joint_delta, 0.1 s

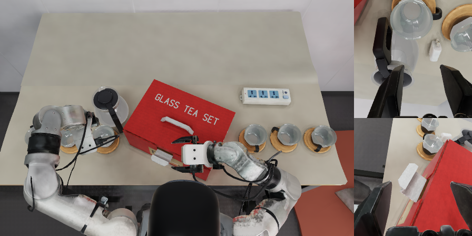R joints -52 -47 22 -43 43 55 41, 211 30 182, 9 86 -51, 95 8 31, 63. L joints -115 87 -105 27 23 -69 -50, 293 298 166, 32 11 -94, -33 94 0, 40. Camera -6 5 876, 43 4 -90, 6 -100 -1

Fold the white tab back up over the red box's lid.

R406552614532430489517502 L500500500500500500500501
